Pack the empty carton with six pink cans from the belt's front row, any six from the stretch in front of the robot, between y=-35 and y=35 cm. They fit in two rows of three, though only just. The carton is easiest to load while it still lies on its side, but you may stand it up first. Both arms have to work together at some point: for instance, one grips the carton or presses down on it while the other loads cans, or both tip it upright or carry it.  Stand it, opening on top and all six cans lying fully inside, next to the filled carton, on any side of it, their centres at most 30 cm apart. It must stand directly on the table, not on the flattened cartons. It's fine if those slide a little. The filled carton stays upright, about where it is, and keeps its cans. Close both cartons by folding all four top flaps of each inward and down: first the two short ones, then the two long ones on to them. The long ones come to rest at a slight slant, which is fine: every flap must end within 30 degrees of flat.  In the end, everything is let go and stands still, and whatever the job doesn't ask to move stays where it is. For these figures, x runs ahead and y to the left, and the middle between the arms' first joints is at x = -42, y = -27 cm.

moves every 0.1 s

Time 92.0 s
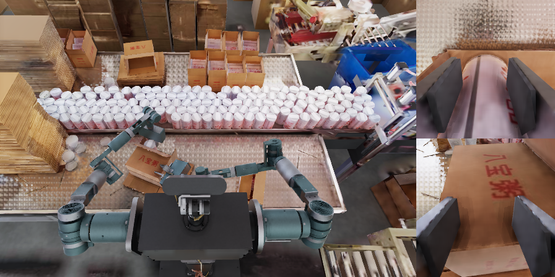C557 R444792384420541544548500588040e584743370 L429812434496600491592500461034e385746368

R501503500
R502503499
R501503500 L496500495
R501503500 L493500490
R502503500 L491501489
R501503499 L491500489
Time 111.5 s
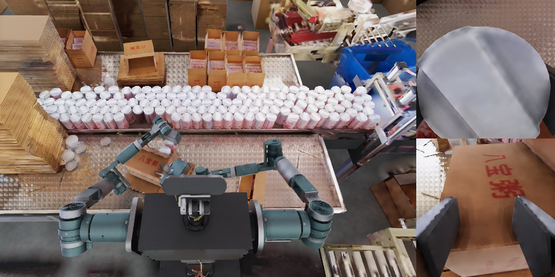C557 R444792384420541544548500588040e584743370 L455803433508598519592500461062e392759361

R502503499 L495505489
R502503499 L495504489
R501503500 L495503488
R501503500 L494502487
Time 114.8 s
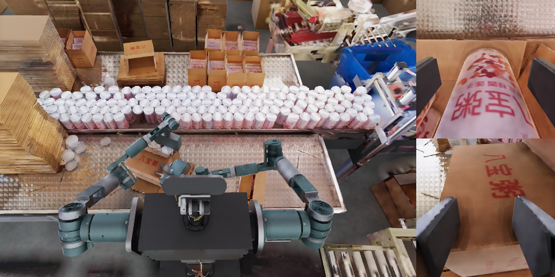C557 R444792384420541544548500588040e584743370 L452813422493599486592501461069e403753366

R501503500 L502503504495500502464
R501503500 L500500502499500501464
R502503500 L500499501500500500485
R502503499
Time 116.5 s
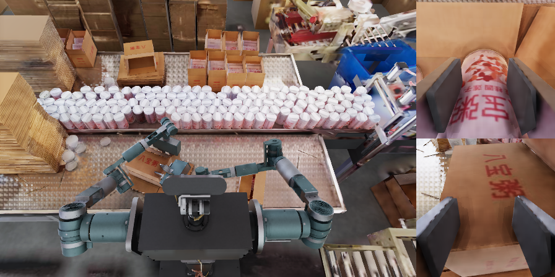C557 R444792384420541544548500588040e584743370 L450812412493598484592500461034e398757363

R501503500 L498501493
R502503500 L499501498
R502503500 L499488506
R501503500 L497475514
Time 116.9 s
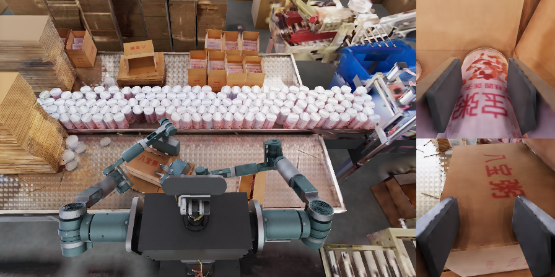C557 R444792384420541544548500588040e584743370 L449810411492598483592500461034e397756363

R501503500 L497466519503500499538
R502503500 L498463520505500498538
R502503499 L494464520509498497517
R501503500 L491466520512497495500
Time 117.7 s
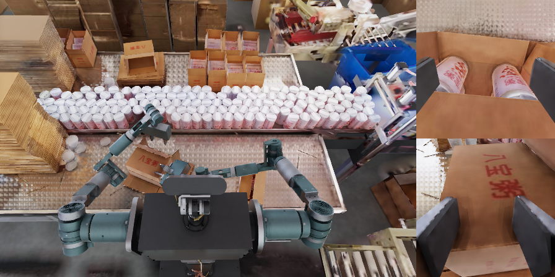C557 R444792384420541544548500588040e584743370 L441787425499600502595502470073e388750366

R502503500
R501503500
R501503500
R502503499
R502503500
R501503500
R501503500 L490504511501498500500e495499500
R501503500 L462512538504492498500e481496499
R501503499 L422520565507486496500e463493496
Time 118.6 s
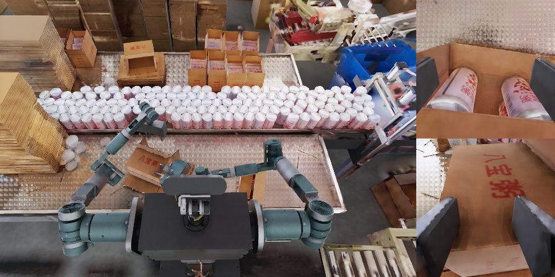C557 R444792384420541544548500588040e584743370 L430791436502600507597499476073e383749366

R502503499 L388520577510482496500e454490493
R502503500 L367515572513481499500e453488490
R501503500 L374508552512485501500e459488490
R501503500 L418504527507491501500e475492493
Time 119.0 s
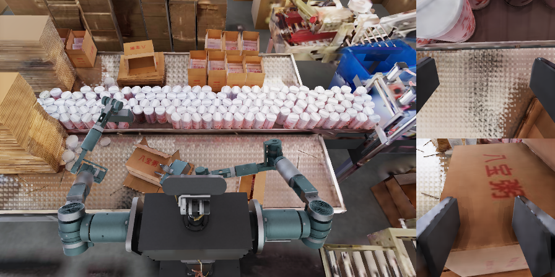C557 R444792384420541544548500588040e584743370 L380797461500597524600501499073e366745362

R502503500 L465501509502496500500e490496497
R502503500 L494500501
R501503500
R501503500
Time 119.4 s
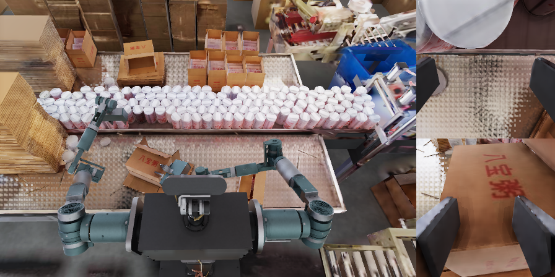C557 R444792384420541544548500588040e584743370 L375797463499597525600500501073e364744362

R501503500
R501503499
R502503500
R502503500
R501503500
R501503500 L500505502
R502503500 L499511504501499501500
R502503499 L499513505
R501503500 L499511505
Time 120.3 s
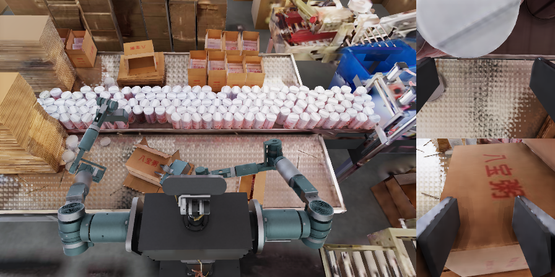C557 R444792384420541544548500588040e584743370 L375800465499597526600501502073e365744362

R501503500 L499509506
R502503500 L499508508
R502503500 L500504511
R501503500 L500501513
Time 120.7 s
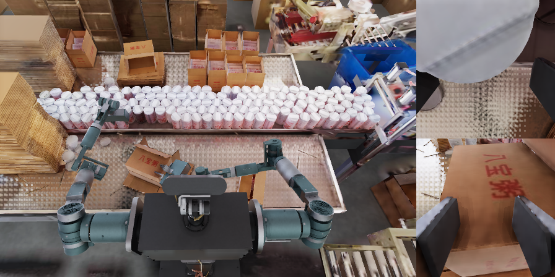C557 R444792384420541544548500588040e584743370 L374804468499597525600501502073e368742365

R501503500 L501500514
R501503499 L500500514
R501503499 L500500514
R502503500 L501499514
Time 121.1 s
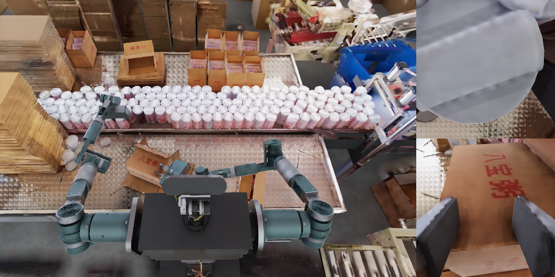C557 R444792384420541544548500588040e584743370 L374804474499597525600500502072e373735370

R502503500 L501499515
R501503500 L500499510
R501503500 L501498504
R501503499
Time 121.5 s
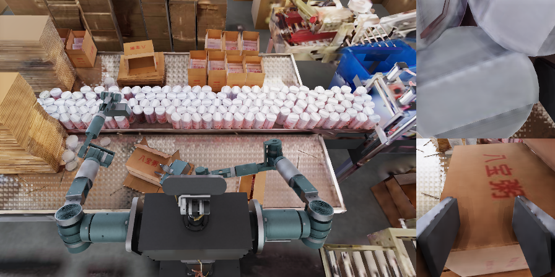C557 R444792384420541544548500588040e584743370 L374804477499597525600501502072e378729373

R502503500 L500500500500500500460
R502503500 L500500500500500500460
R501503500 L500500500500500500460
R501503500 L500500500500500500460
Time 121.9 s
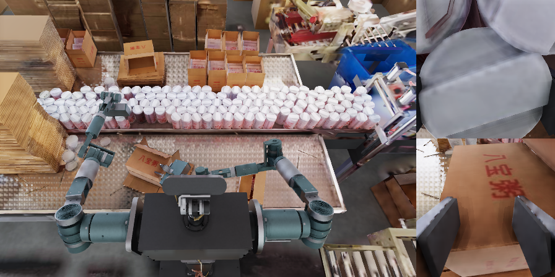C557 R444792384420541544548500588040e584743370 L374804477498597525600501502059e377729373

R502503500 L500500500500500500460
R501503500 L501480498
R501503499 L502460496
R502503500 L515457489
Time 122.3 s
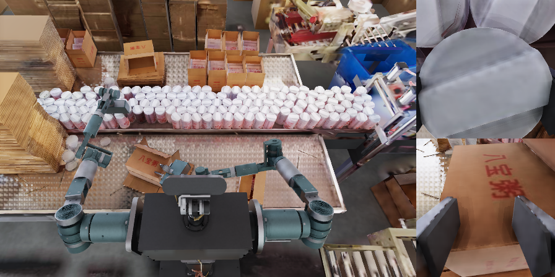C557 R444792384420541544548500588040e584743370 L376794475499597525600501502059e375730372

R501503500 L527462480
R501503500 L531469478
R502503500 L529476478
R501503500 L518486488
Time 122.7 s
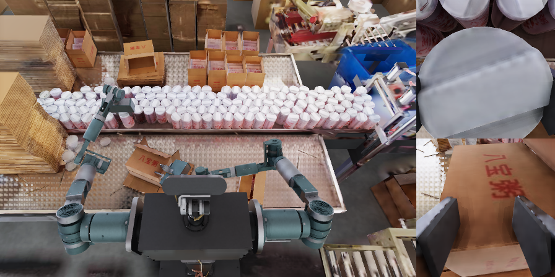C557 R444792384420541544548500588040e584743370 L389782467499597525600501502059e372736369

R501503500 L505496498
R502503500
R502503499
R501503499
R501503500
R502503500
R502503500
R501503500 L512506496499503501490e502505499
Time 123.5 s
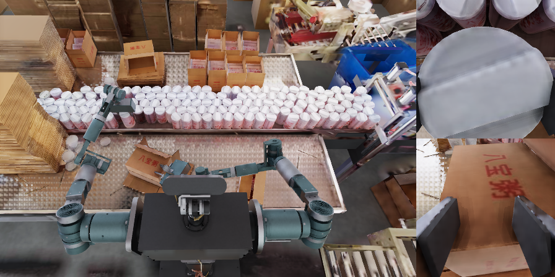C557 R444792384420541544548500588040e584743370 L389782466498597525600501501059e373738368

R501503500 L542520482499509502490e509518495
R502503499 L576535463498516503490e515534489
R501503499 L601544444497522502490e521542484
R501503500 L605542431497524499490e522543480
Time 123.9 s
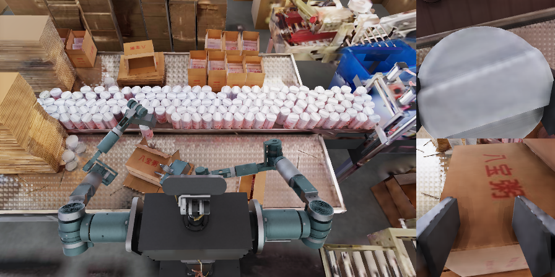C557 R444792384420541544548500588040e584743370 L423795449502597522597503476059e378750364

R502503500 L587534430496520497490e518537480
R502503500 L557519451498513497490e512524486
R501503500 L523508479499505499490e505510494
R501503500 L503502496
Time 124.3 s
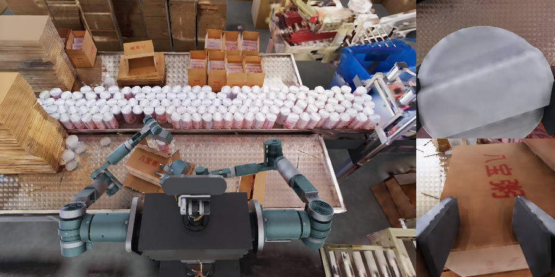C557 R444792384420541544548500588040e584743370 L443802433508598518592500461059e383759359

R502503500
R501503499
R501503500
R502503500
R501503500
R501503500
R502503500
R502503500 L497502495
R501503500 L495504490
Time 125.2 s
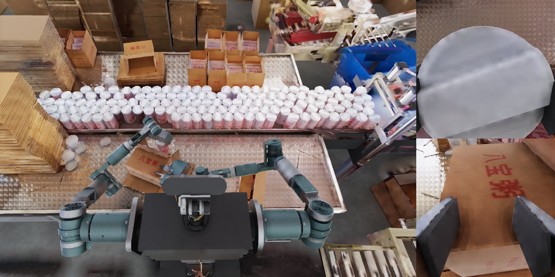C557 R444792384420541544548500588040e584743370 L443803432508598519592500461059e382760358

R501503499 L494505488
R502503500 L495505487
R501503500 L495505487
R501503499 L494503488
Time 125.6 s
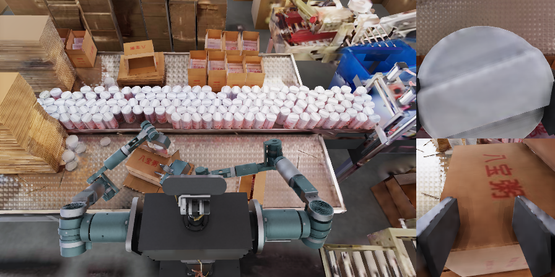C557 R444792384420541544548500588040e584743370 L440804426508598518592500461059e379762355

R502503500 L494501487
R501503500 L494501487
R501503500 L494502487
R502503500 L494501487
